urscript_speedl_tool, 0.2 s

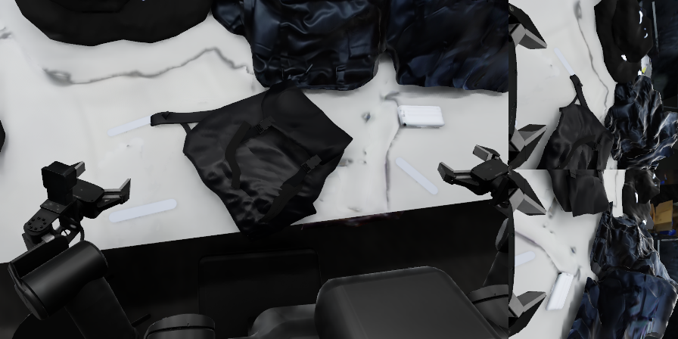R 595 724 232, -33 59 74, 91 -2 42, 107. L -267 737 171, 29 58 76, 94 -2 -34, 107. Camera 955, 10 97 24, 100 -10 0

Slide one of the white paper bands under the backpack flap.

speedl(in_tool([0.000, 0.000, 0.000, 0.00, 0.00, 0.00]), a=5) # right
rq_move(0) # right
speedl(in_tool([-0.042, -0.048, 0.003, 0.20, 0.00, -0.13]), a=5) # left
rq_move(96) # left
